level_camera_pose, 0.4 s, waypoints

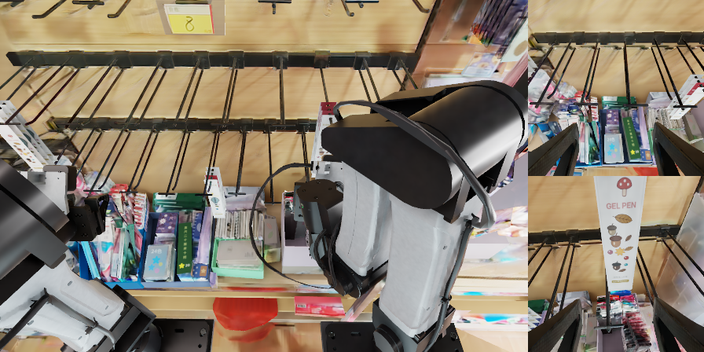R 110 510 378, 9 35 93, 100 0 -9, 62. L -343 494 329, 0 46 89, 100 0 0, 63. Camera 1051, -1 79 61, 100 1 0
R528628344509535593600500491062 L414623332500546589600500500063

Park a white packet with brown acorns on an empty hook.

R530630351503534594600499497062 L414623332500546589600500500062
